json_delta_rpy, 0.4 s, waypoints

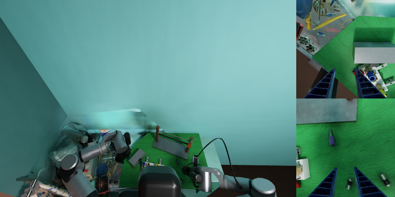R 300 -249 143, 48 15 -86, -25 -92 -30, 35. L 340 196 222, 2 3 -100, 78 -62 0, 39. Camera -65 0 1267, 71 3 -71, 2 -100 -2

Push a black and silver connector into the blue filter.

{"right": {"position": {"x": -42.2, "y": -53.0, "z": -19.6}, "rotation": {"roll": -10.2, "pitch": -6.7, "yaw": 17.9}, "grip": 0.35}, "left": {"position": {"x": -1.0, "y": -2.5, "z": -0.1}, "rotation": {"roll": -0.3, "pitch": 0.1, "yaw": -0.4}}}
